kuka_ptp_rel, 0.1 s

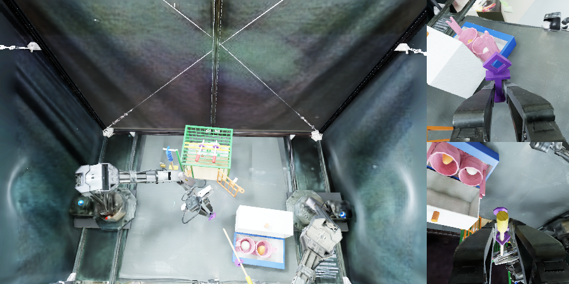R joints 52 27 -47 -25 117 -74, -293 -137 289, 37 19 -91, -46 89 0, 13. L joints 14 6 25 -76 50 128, -49 0 174, -63 -61 -48, -53 79 -30, 8. Camera -216 10 1234, 44 -1 -90, 1 -100 2

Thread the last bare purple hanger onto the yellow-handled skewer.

R: GRIP(0.0)
L: PTP_REL {A1 -0.07, A2 1.29, A3 -0.41, A4 -3.39, A5 2.46, A6 0.48}
L: GRIP(0.0)
